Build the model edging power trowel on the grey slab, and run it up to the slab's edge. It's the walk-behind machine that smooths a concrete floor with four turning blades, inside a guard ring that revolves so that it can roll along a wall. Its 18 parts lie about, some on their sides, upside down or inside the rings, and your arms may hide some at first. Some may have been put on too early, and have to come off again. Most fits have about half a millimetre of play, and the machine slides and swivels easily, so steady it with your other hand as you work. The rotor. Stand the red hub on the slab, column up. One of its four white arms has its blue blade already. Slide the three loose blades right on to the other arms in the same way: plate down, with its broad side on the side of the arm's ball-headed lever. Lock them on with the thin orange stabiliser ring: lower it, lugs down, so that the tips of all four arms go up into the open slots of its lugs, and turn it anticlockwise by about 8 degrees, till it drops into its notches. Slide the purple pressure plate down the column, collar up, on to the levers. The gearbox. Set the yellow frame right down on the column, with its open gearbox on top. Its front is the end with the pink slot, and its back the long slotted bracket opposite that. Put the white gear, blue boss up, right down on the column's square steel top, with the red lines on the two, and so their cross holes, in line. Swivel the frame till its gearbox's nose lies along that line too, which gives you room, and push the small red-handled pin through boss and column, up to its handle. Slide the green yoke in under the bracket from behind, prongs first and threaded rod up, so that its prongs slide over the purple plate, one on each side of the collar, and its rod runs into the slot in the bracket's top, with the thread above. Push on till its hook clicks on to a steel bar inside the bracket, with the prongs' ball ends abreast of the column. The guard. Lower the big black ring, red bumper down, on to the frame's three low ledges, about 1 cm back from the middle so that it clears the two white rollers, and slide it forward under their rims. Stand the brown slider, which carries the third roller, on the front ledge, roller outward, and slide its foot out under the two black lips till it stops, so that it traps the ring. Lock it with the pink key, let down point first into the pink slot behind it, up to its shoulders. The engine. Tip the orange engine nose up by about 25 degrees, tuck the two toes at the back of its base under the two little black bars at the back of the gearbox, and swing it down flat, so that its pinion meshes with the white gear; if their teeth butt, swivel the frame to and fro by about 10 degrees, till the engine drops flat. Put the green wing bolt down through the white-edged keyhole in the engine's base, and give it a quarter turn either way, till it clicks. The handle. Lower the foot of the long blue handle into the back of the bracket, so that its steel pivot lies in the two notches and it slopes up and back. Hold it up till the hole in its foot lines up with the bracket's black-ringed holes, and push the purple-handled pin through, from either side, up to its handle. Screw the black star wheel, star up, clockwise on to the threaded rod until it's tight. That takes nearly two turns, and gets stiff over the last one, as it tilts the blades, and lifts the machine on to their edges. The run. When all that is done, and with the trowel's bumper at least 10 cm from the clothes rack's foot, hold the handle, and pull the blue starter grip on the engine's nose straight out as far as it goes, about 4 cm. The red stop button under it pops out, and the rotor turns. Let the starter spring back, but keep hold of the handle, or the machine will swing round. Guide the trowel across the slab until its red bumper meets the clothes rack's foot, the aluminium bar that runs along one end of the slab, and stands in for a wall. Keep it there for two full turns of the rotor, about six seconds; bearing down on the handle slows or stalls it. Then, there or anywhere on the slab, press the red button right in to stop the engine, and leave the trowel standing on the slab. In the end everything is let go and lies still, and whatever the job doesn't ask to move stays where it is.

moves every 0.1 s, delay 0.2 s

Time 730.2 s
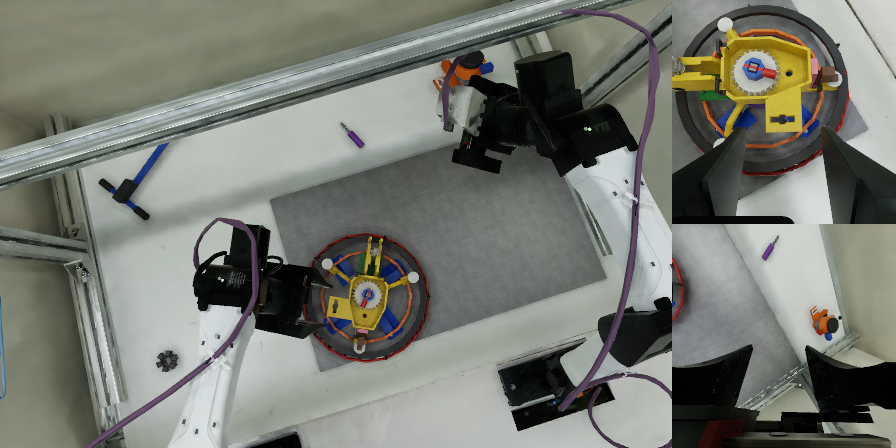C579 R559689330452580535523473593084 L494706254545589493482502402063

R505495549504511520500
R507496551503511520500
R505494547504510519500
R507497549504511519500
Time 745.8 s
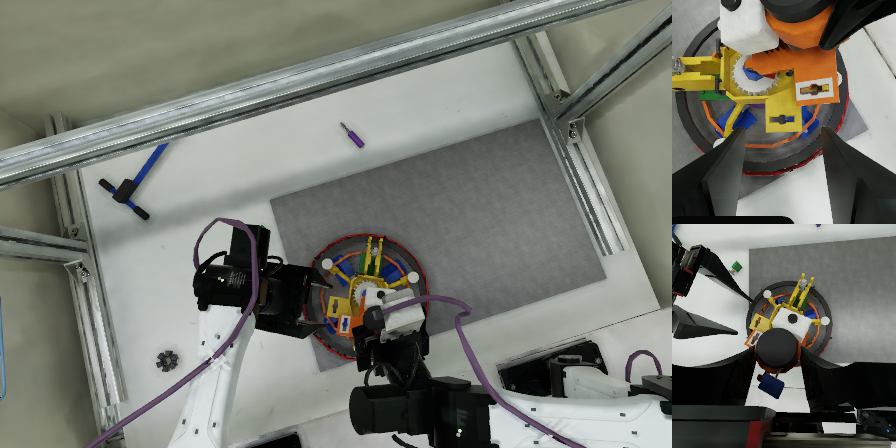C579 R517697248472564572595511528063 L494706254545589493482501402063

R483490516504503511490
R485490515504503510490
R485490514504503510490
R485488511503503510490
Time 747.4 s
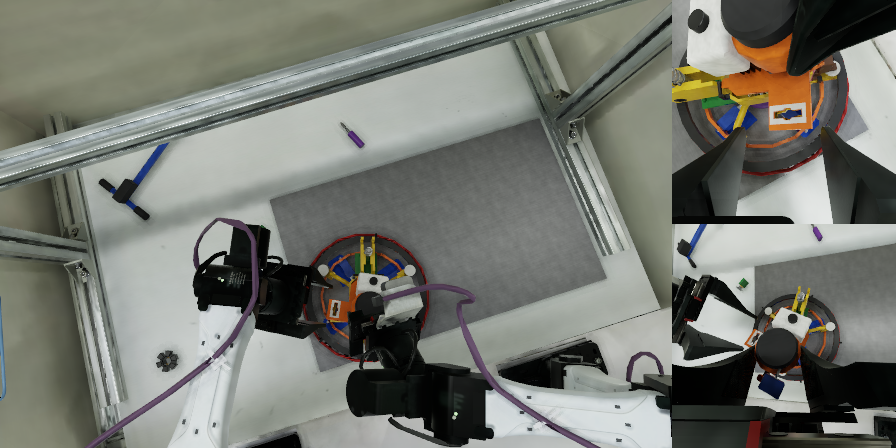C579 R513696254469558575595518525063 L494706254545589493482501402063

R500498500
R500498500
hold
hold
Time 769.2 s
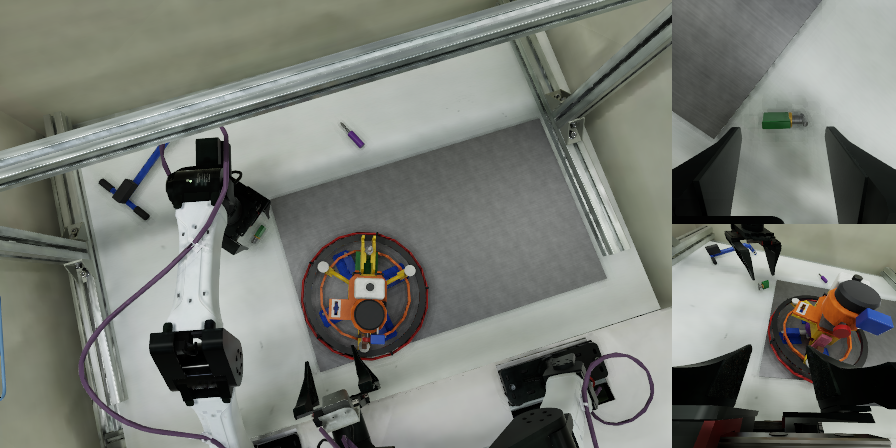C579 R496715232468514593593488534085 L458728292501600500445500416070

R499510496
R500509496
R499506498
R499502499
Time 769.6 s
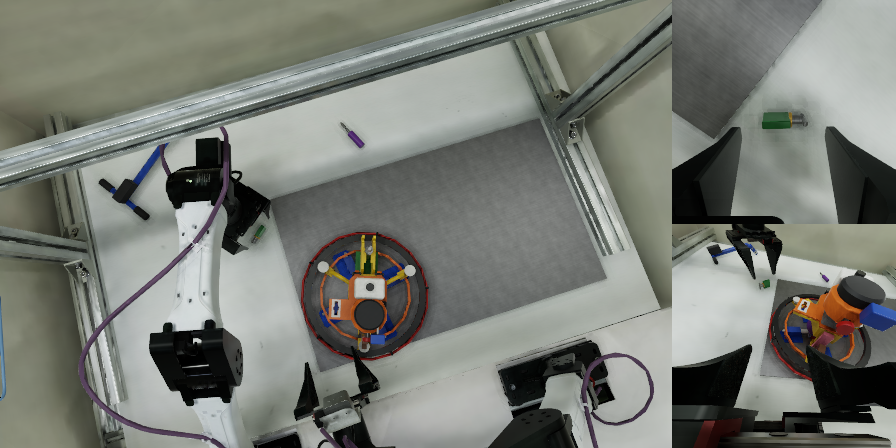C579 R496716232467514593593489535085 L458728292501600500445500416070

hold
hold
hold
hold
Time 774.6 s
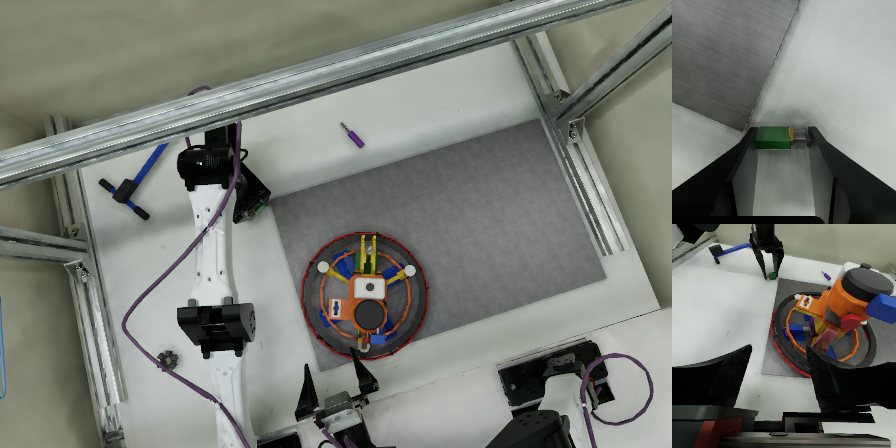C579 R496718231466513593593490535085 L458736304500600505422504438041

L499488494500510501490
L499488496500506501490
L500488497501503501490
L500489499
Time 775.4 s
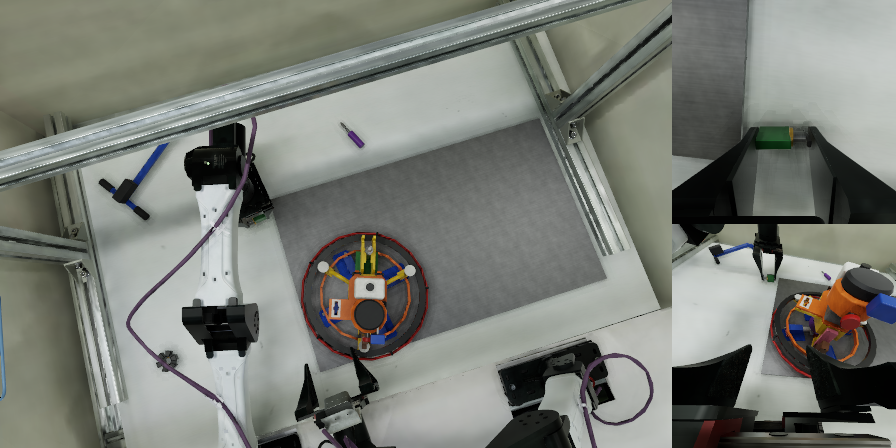C579 R496718231466513593593490535085 L458735300500600501409501458041

L501492503
L500492502
L500492502
L499494502
L500497502
L500500500
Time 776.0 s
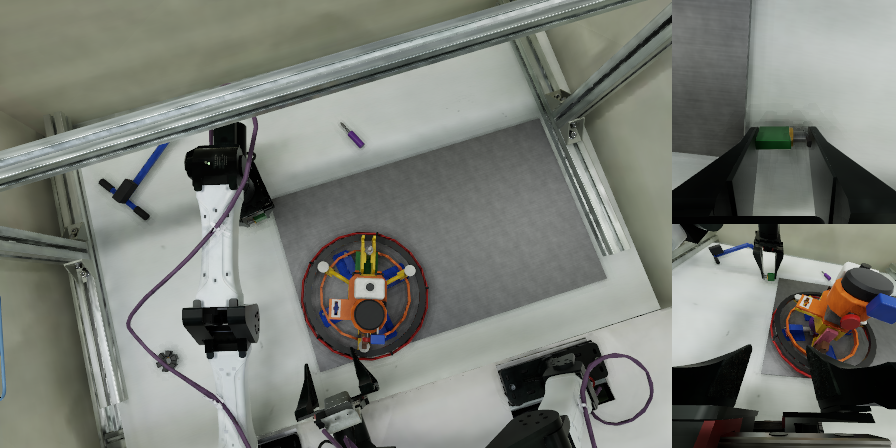C579 R496718231466513593593490535085 L458734301500600502409501459041

L500502499
L500502499
L500503499
L500504499
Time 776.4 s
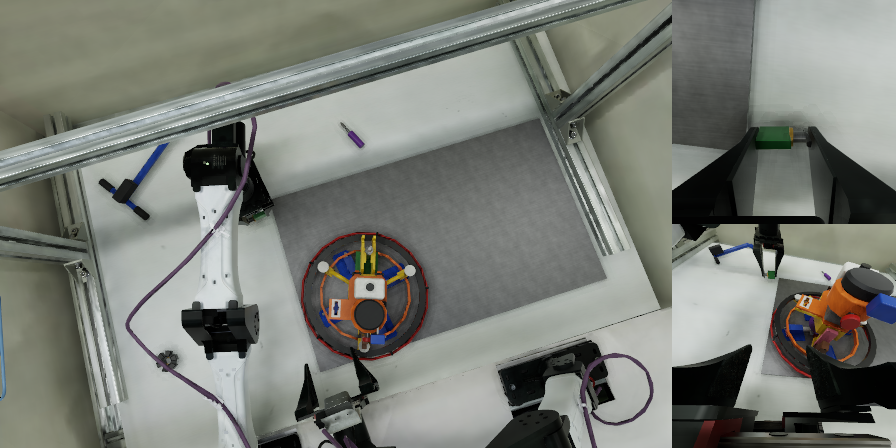C579 R496718231466513593593490535085 L458733301500600503409501458041

L500504499
L500505499
L500506498
L500506498
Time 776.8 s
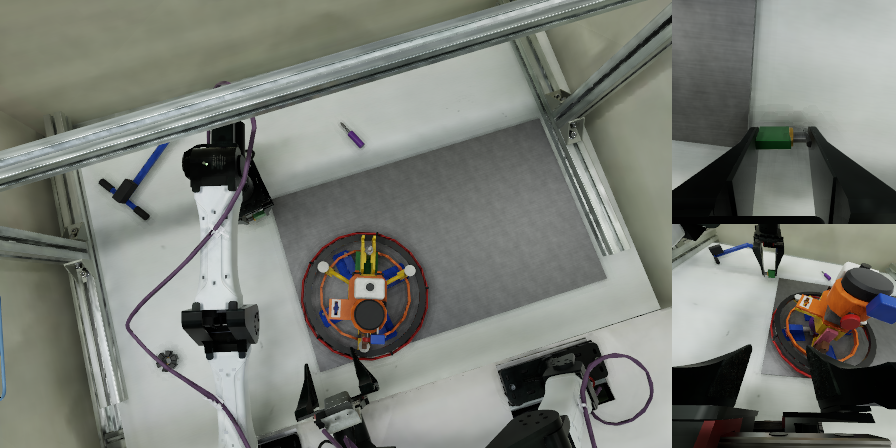C579 R496718231466513593593490535085 L458732301500600504409502458041

L500507499
L500510498
L500514497496500499490
L500512497496500499490
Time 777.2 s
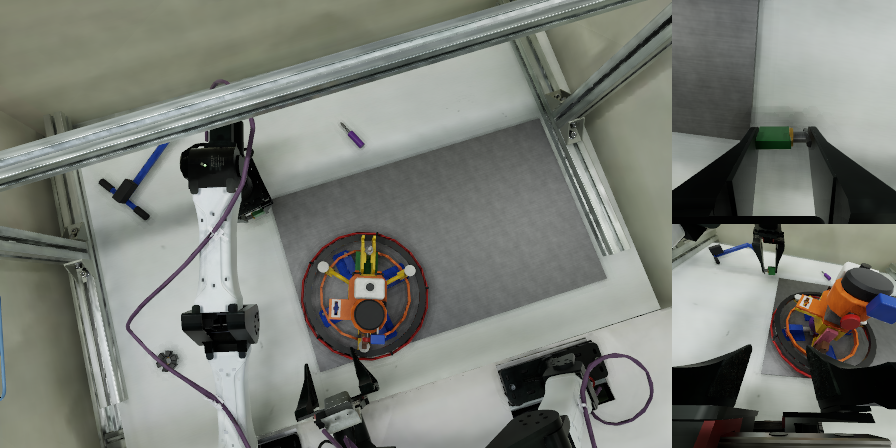C579 R496718231466513593593490535085 L458730302500600506409502458041

L500506498
hold
L499497502
L499495503
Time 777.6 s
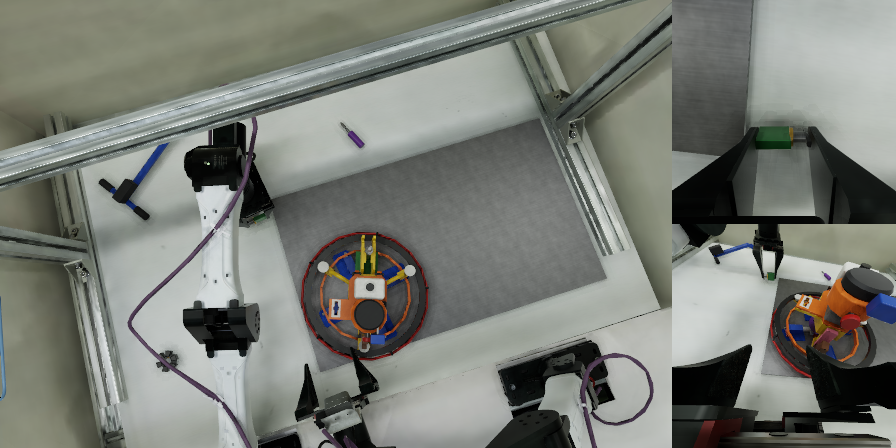C579 R496718231466513593593490535085 L458734300500600501409500458041

L499495503
L499493503
L499492503
L500491503
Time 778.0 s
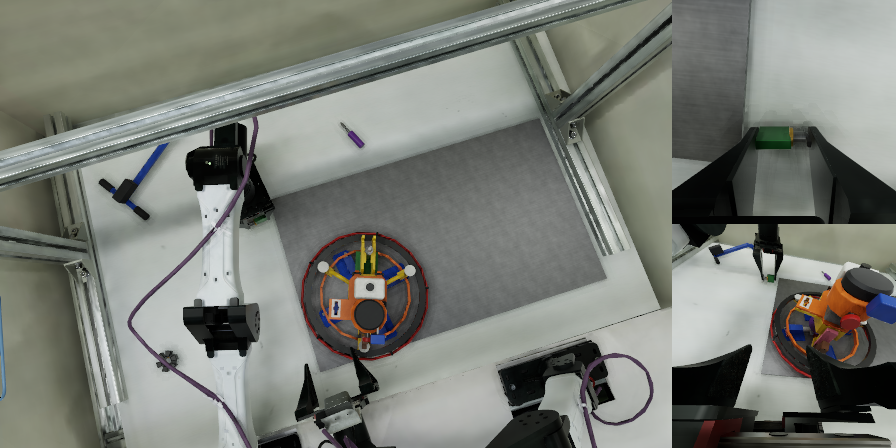C579 R496718231466513593593490535085 L458735300500600500409500458041

L500491502
L500491502
L500493501
L500496501
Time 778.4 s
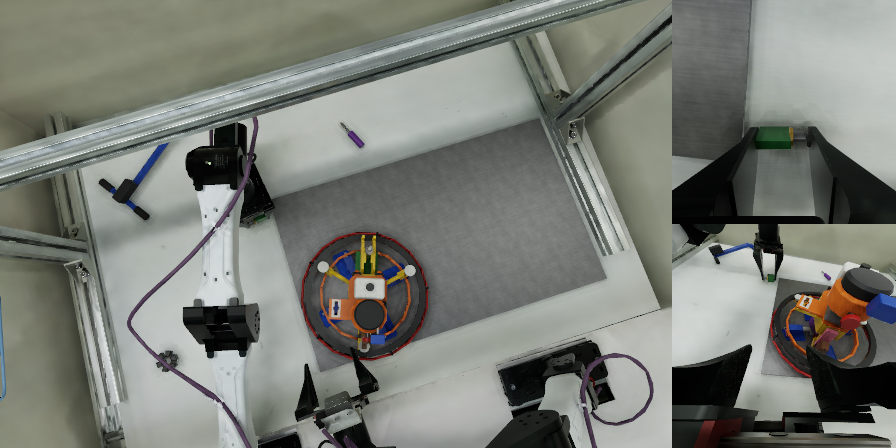C579 R496718231466513593593490535085 L458735300500600501409500458041

hold
L500502499
L500502499
L500502499
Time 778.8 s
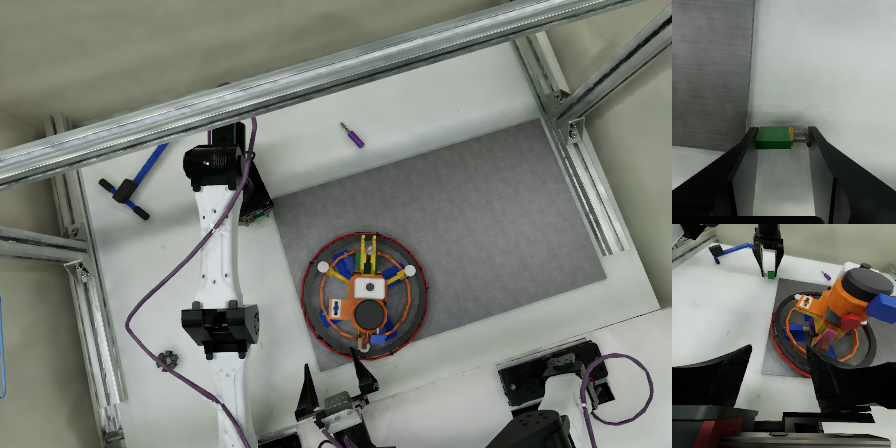C579 R496718231466513593593490535085 L458733300500600502409501458041

L500502500
L500502500
L500502500
L500502500
L500502499499505501490
L500502497499510501490
L500502496499518501490
L498502495499523502490
L498502494499528502490
L499501493499530502490
L499500493500532502490
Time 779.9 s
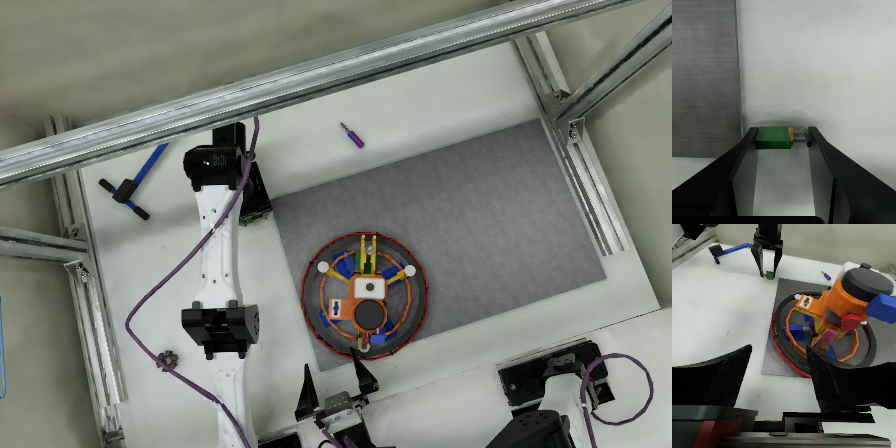C579 R496718231466513593593490535085 L457733300500600502405500470041

L499497495502533502490
L498490502506534501490
L497490509507534501490
L497497507505534501490
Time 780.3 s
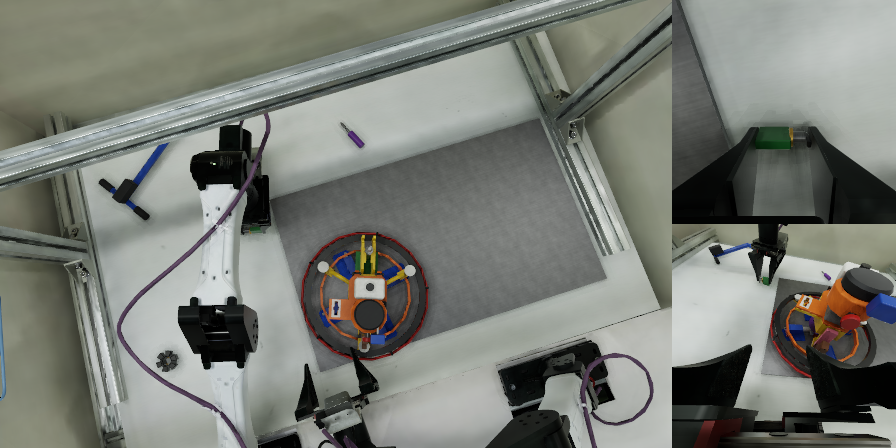C579 R496718231466513593593490535085 L457735295500600496400500497041

L498501502502533501490
L499500499501533502490
L499495502503534501490
L499493504504534501490
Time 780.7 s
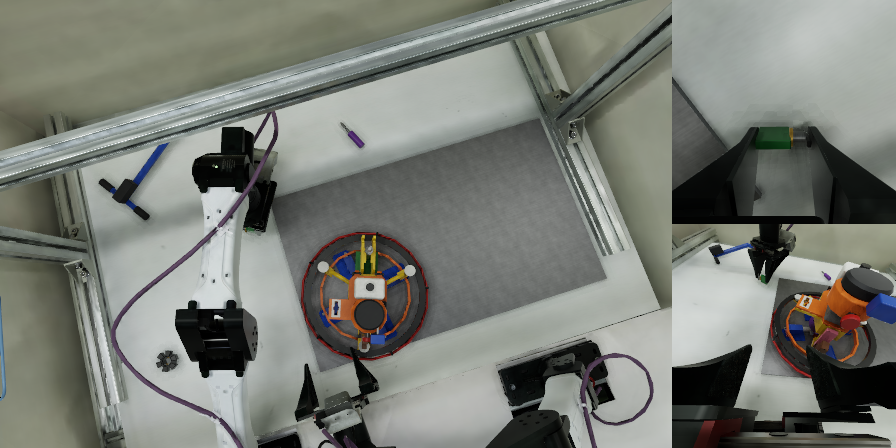C579 R496718231466513593593490535085 L455735295499600498403500525041

L499492504504534501490
L499494504503533501490
L500495503503533501490
L501496502502534501490
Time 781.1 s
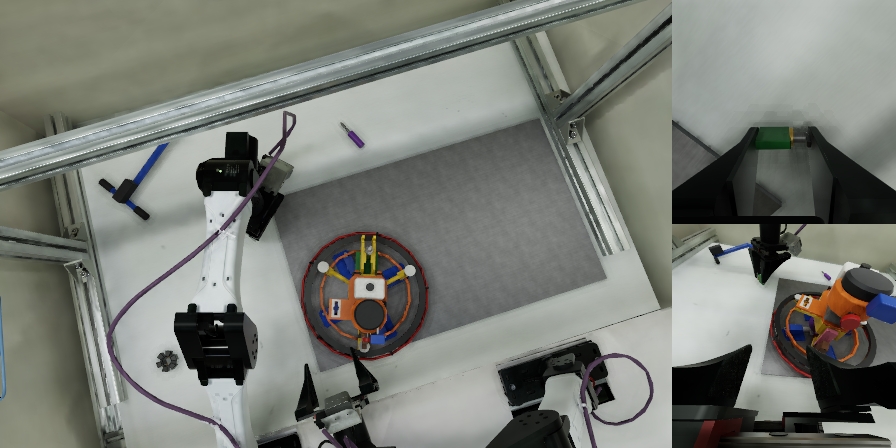C579 R496718231466513593593490535085 L454734293499600498415500552041

L501496502502534501490
L502495504502534501490
L502495505502534501490
L502495507502534501490
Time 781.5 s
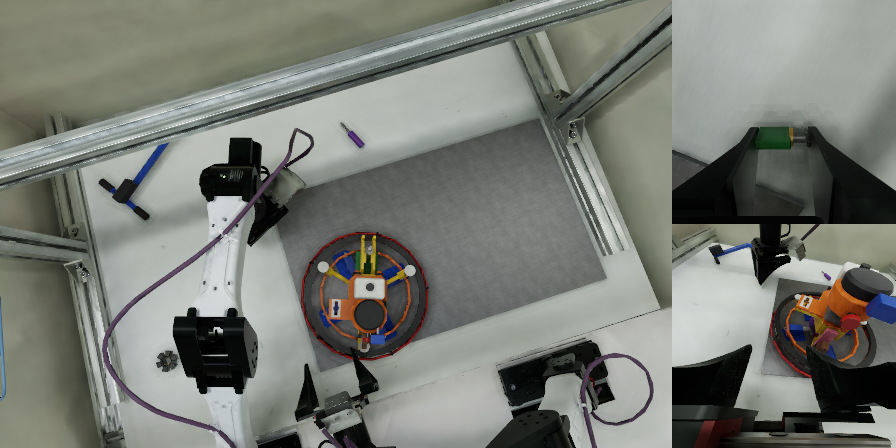C579 R496718231466513593593490535085 L454735293499600499433500574041

L503496509502534501490
L504496510502533501490
L504496511502533501490
L505496511502534501490
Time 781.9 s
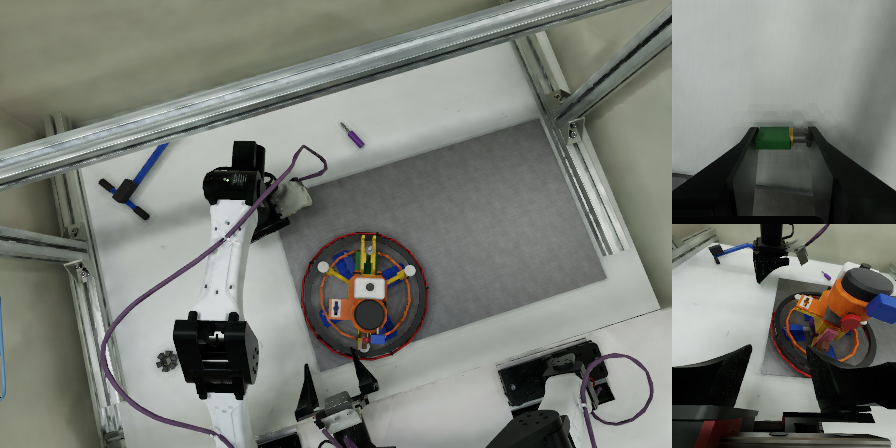C579 R496718231466513593593490535085 L454734294499600500458500591041

L506495511501534501490
L507495511501534501490
L508495511501534501490
L508495511501534501490
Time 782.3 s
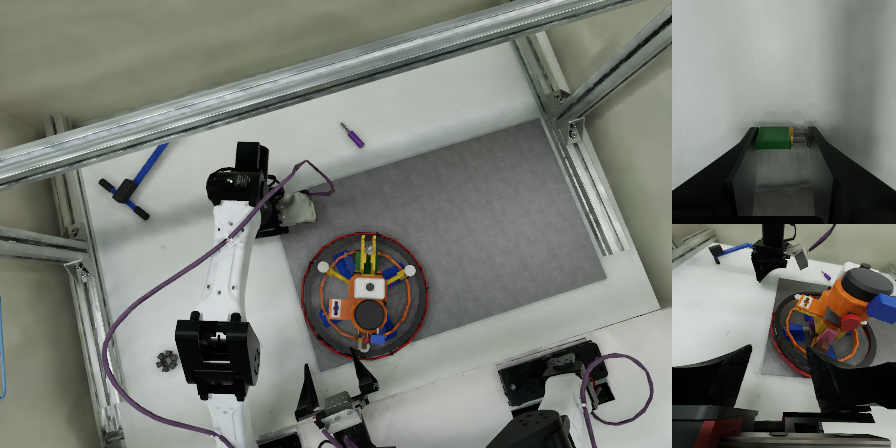C579 R496718231466513593593490535085 L454735296499600501485499599041

L509495511501534501490
L509497510501531501490
L509499509501530501490
L508502507501523501490
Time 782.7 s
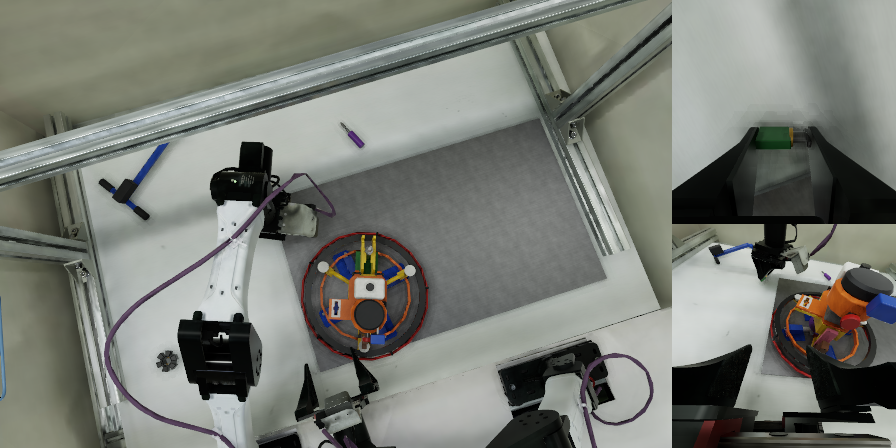C579 R496718231466513593593490535085 L456735299499600501514499599041

L507504505501517500490
L506504504501512500490
L505504504501508500490
L504504503501506500490
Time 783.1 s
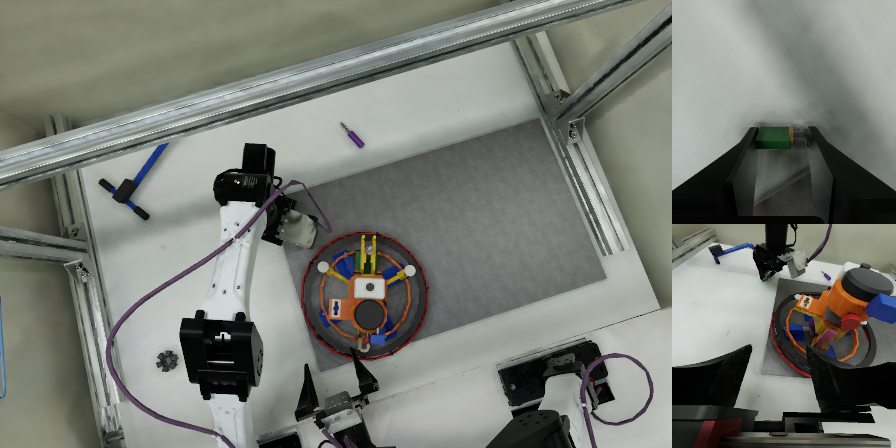C579 R496718231466513593593490535085 L457736300499600501533499594041

L504504502500504500490
L504504501500503500490
L504504500
L504504500
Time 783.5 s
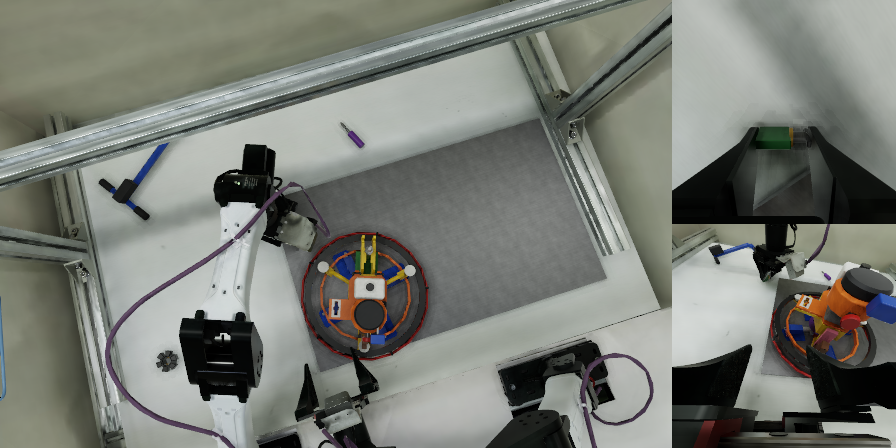C579 R496718231466513593593490535085 L457736301499600502537499593041

L504504500
L504504500
L504504500
L504504500
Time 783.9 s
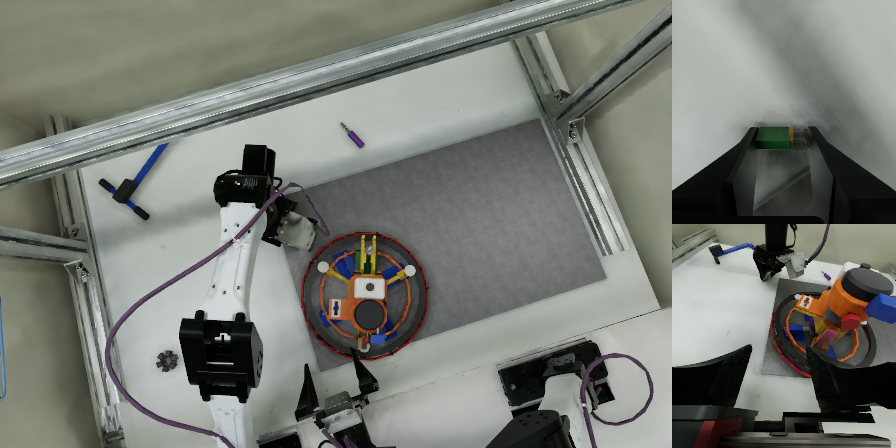C579 R496718231466513593593490535085 L457736301499600502537499593041

L504504500
L503504500
L502503499
L502503499
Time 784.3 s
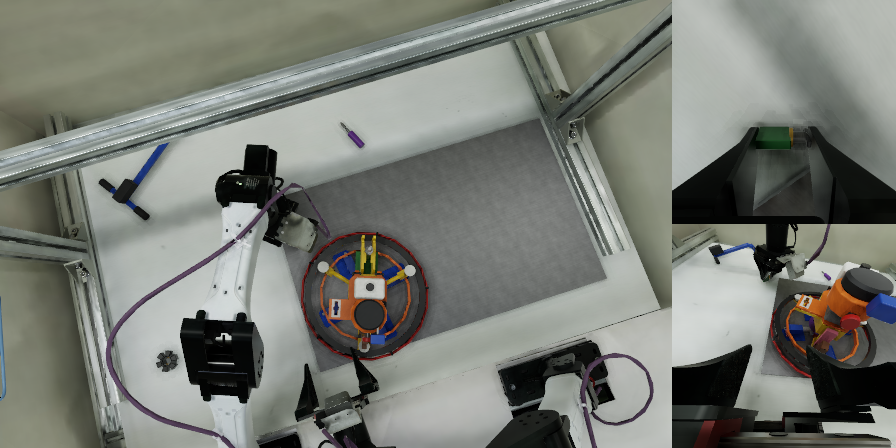C579 R496718231466513593593490535085 L457736301499600502539499592041

L501503499
L501503499
L501503499
L501503499
L501503499
L501503499
L501503499
L501503499
L501503499
L501503499
L501503499
L501503499
L501502499
L501502499
L501502499
L501501499499500500522
L501502499499500500522
L501502500500500499521
L498498500
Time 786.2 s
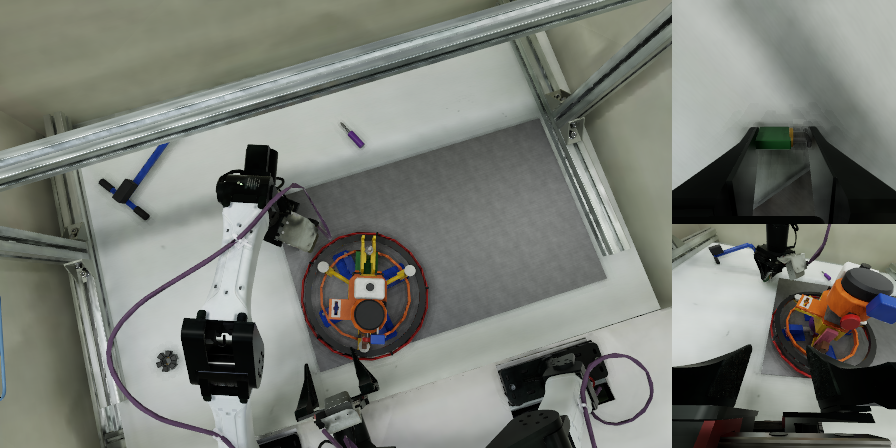C579 R496718231466513593593490535085 L458737301500600502539498592051

L494494501
L494494501
L494494501
L494492501
L494490501
L494481501
L494473501
L493464500502497499476
L492457501504495497476
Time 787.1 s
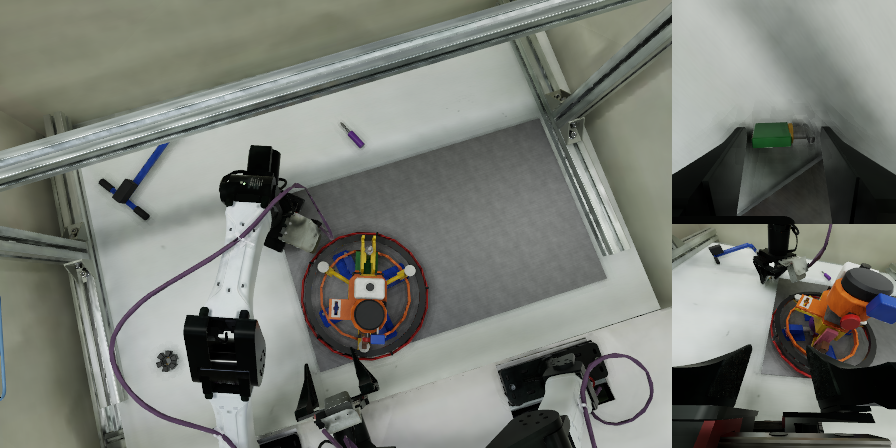C579 R496718231466513593593490535085 L459738301501600501539499592062

L491461499506490492483
L490465497507487488500
L488465497510483485500
L487464500513481482500
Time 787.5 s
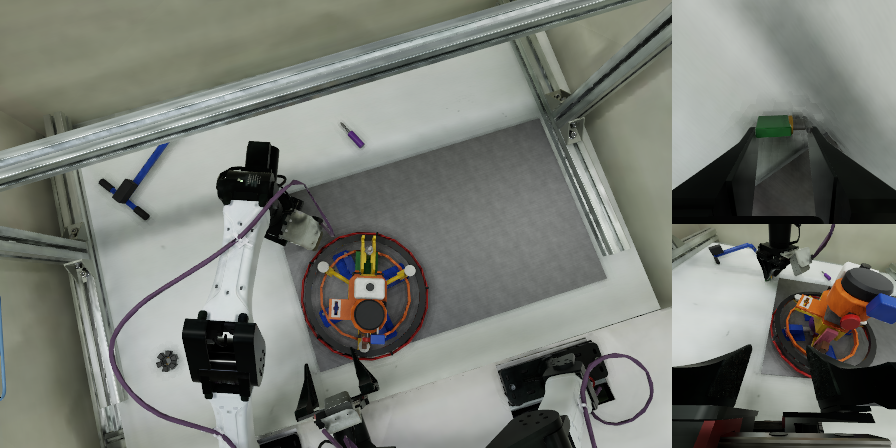C579 R496718231466513593593490535085 L461735301507600500537497593042

L490465504515480481500
L493467507517480480500
L495469509517480480500
L495470510517480480500
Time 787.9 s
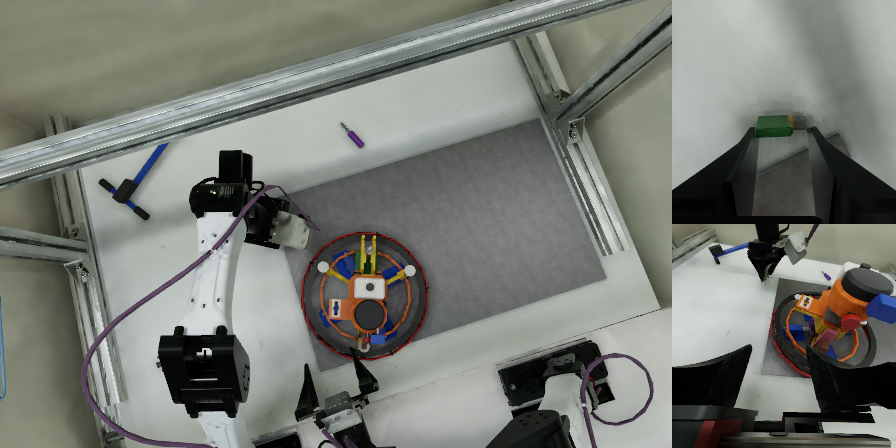C579 R496718231466513593593490535085 L459733297523597506520489597042

L494469512518480480500
L494469513518479479500
L493469513518479479500
L493468514518479479500
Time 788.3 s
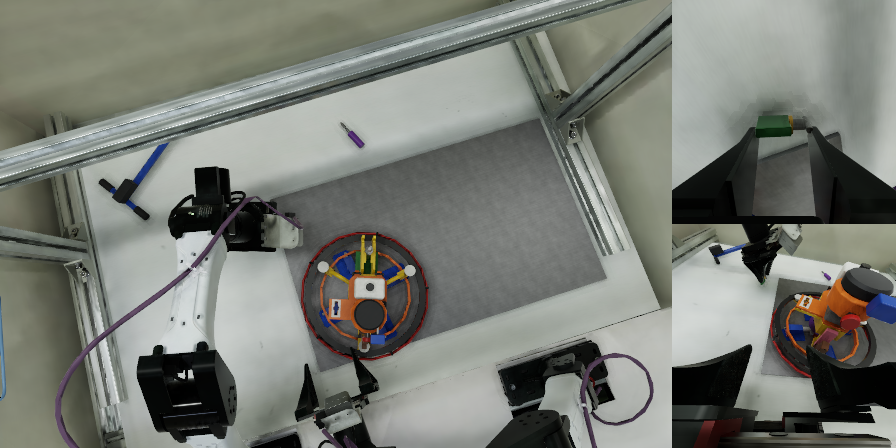C579 R496718231466513593593490535085 L458733294538591518498481598042

L493468515519480479500
L494468515519480479500
L493469515519480479500
L493470515519480479500
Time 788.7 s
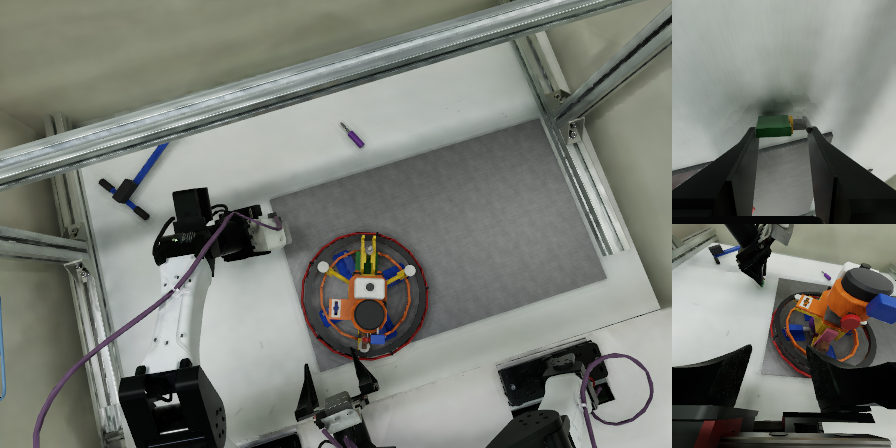C579 R496718231466513593593490535085 L458733293550580533475476594042

L493471515519480479500
L492472515518480479500
L492473515517481480500
L492474514517481480500
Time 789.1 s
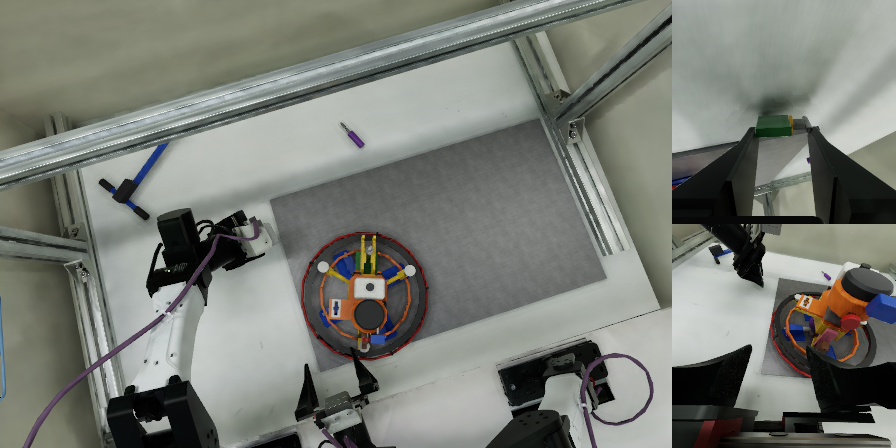C579 R496718231466513593593490535085 L457732292556565551452475584042

L491475513517481481500
L490475512516481482500
L489476512515482482500
L488477511515482483500
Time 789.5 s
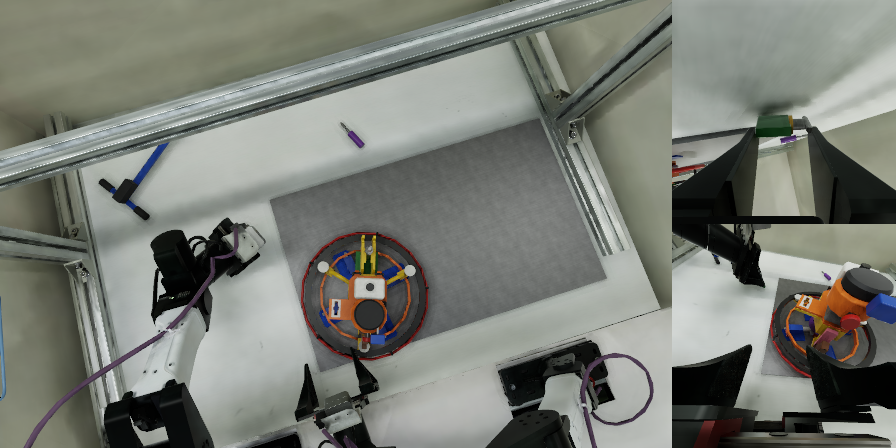C579 R496718231466513593593490535085 L457732292557549566434479572042

L488478512515482483500
L485478513516482483500
L484479514516481484500
L484479513516481484500
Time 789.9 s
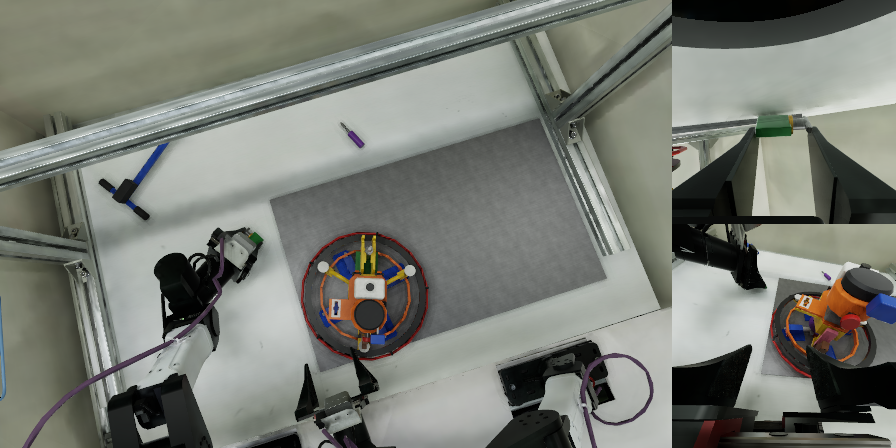C579 R496718231466513593593490535085 L458733291553535577421488560042

L483480512515481486500
L483480512514482488500
L483480511512485492500
L483481511509488496500
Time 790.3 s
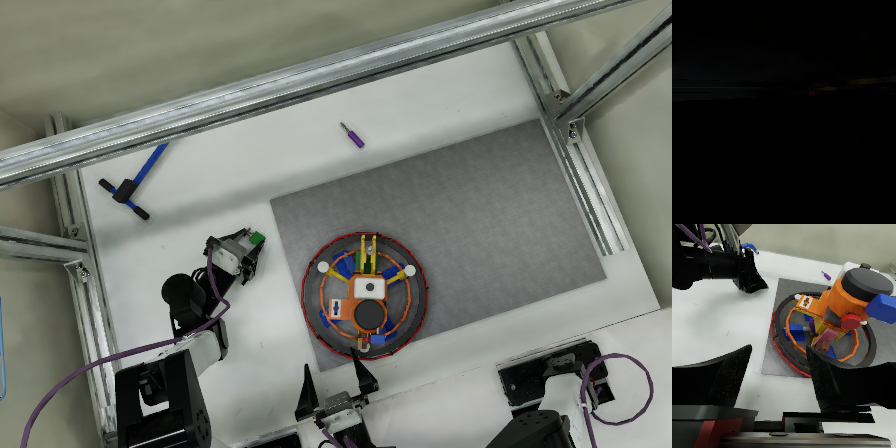C579 R496718231466513593593490535085 L458733291548520585413498549042

L483481511508490499500
L484482510507492501500
L485482510507492502500
L484484509507493502500
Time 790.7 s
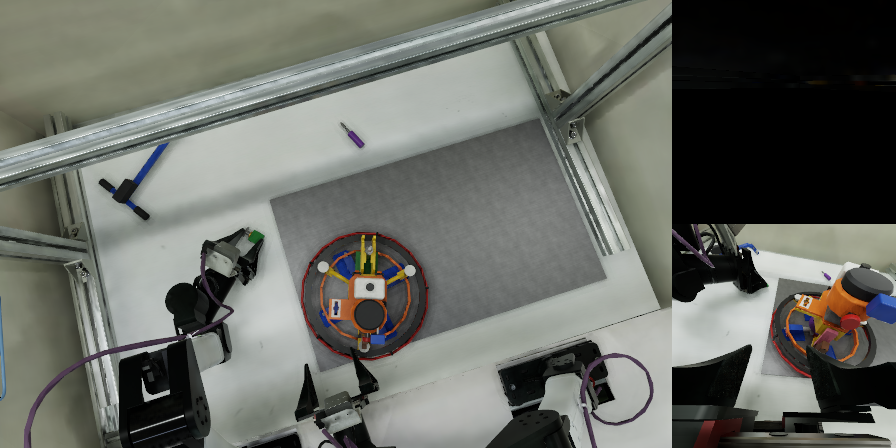C579 R496718231466513593593490535085 L457732291544515589410503544042

L487485508506494502500
L491487506505496502500
L493490505504497501500
L496493503
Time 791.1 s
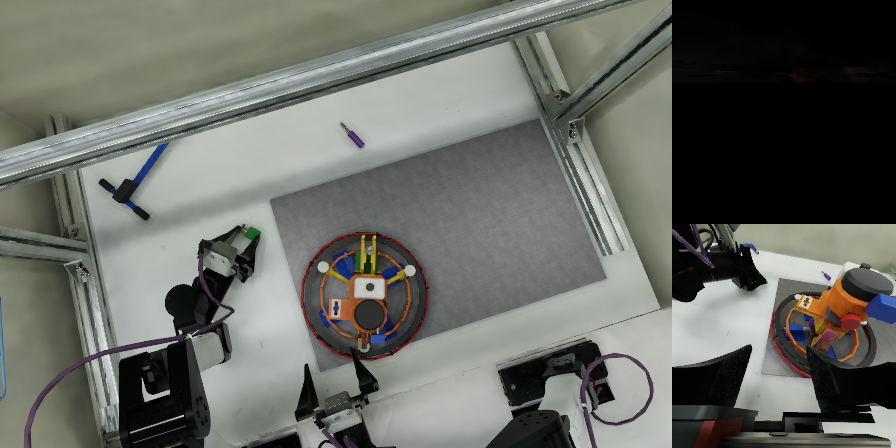C579 R496718231466513593593490535085 L455731293540513591409500540042

L497494502
L499496501
L500497501
L501498501
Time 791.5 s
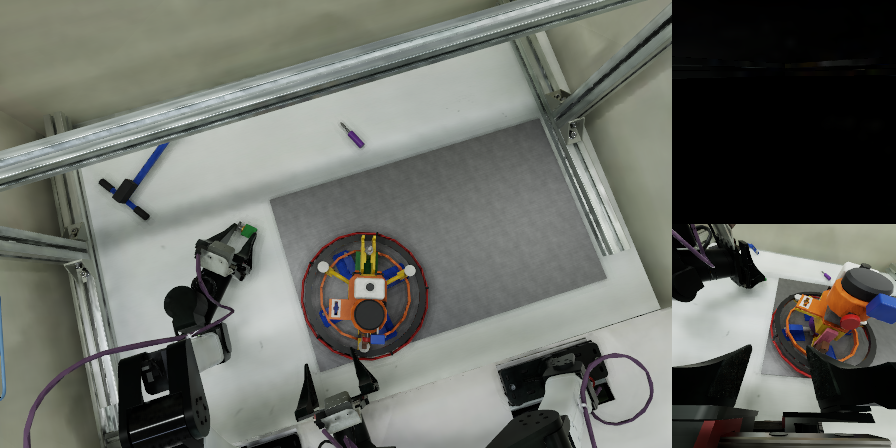C579 R496718231466513593593490535085 L453729294538510592408499538042

L501498501
L501498501
L501498501
L501498501
L501498501
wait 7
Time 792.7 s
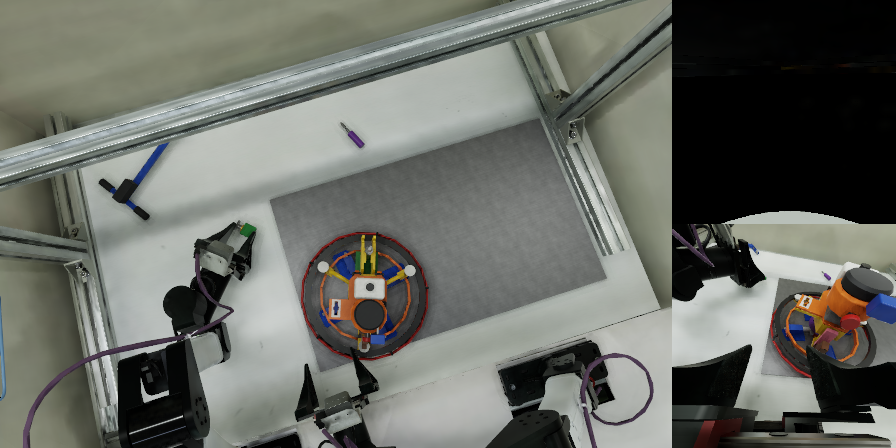C579 R496718231466513593593490535085 L453728294538510592407498538042

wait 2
L501501499499501500460
L501501499499501500460
L500500499500501500460
L500500500
